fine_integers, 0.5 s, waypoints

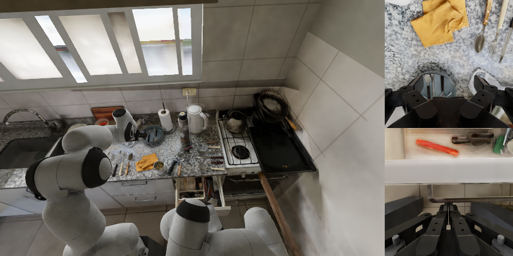R 160 -14 95, 17 1 -99, 5 -100 0, 1. L 615 363 389, 21 2 -98, -12 99 0, 85. Camera -67 -49 1268, 67 3 -75, 1 -100 -3
16021,-1446,9490,-31231,-755,-2664,115,61468,36307,38915,-1817,29244,177,8486

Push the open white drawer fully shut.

26415,-938,9299,-30969,-876,-4741,0,61470,36309,38923,-1826,29254,185,8500
